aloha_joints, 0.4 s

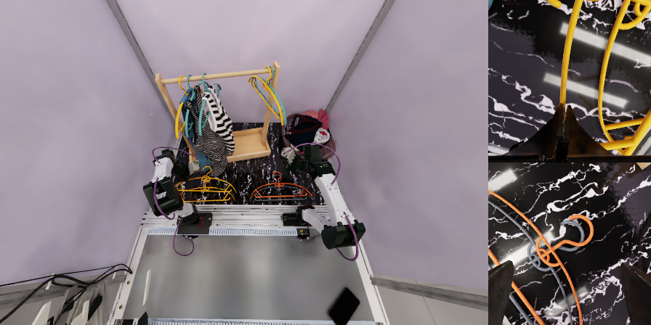R joints 7 57 58 -55 -31 -45, 234 -214 201, 44 57 -70, 85 -52 11, 85. L joints 23 82 55 -64 23 94, 224 373 80, 16 -35 -92, -94 -35 -2, 5. Camera -180 12 952, 52 1 -86, 1 -100 -1
[0.407, 1.423, 0.960, -1.120, 0.396, 1.640, 0.06, 0.114, 0.999, 1.004, -0.954, -0.537, -0.786, 1.00]

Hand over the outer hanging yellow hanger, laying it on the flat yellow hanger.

[0.495, 1.440, 0.931, -1.180, 0.453, 1.737, 0.00, 0.114, 0.999, 1.004, -0.954, -0.537, -0.786, 1.00]
